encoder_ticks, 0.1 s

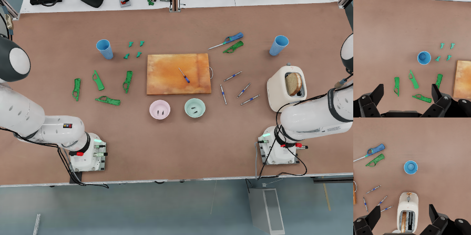R joints -6 0 -6 -89 0 87 -12, 531 -634 475, -4 0 -100, 1 -100 0, 89. L joints -2 2 2 -88 0 93 -3, 580 538 471, 6 -1 -100, 5 -100 1, 89. Camera -230 25 1098, 33 0 -94, -4 -100 -1
1985,2053,1977,1037,2051,3032,1913,89,2023,2075,2069,1044,2048,3106,2019,89

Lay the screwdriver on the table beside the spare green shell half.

1989,2042,1982,1016,2050,3043,1917,49,2021,2060,2068,1015,2049,3121,2004,51
